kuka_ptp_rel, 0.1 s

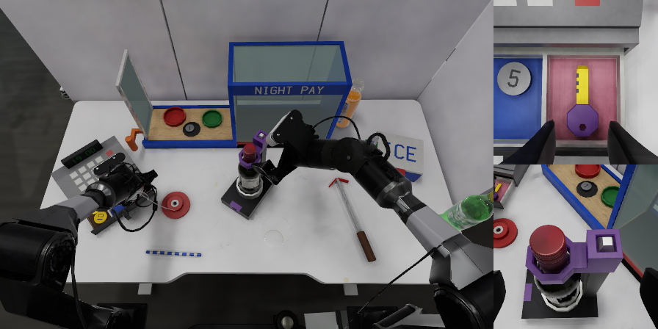R joints 27 91 -70 36 36 -52, 351 -48 253, 42 63 -65, 83 -56 -1, 99. L joints -11 98 -46 38 31 -82, 330 320 57, 31 26 -92, 66 -75 1, 37. Camera -4 -9 855, 47 2 -88, 2 -100 -1

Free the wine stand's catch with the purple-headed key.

R: GRIP(99.4)
L: PTP_REL {A1 0.45, A2 1.42, A3 -0.03, A4 1.83, A5 -1.24, A6 -1.64}
L: GRIP(36.4)
